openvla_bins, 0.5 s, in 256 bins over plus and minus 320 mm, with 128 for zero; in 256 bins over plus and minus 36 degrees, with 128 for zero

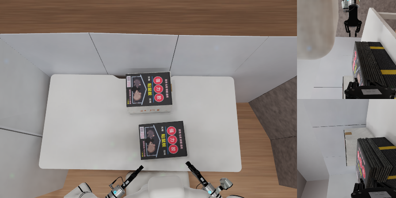R 211 343 1162, -63 -74 23, 0 29 96, 26. L -39 362 1157, 70 -69 20, 1 29 96, 25. Camera 1372, 0 -26 -97

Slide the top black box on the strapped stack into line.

done
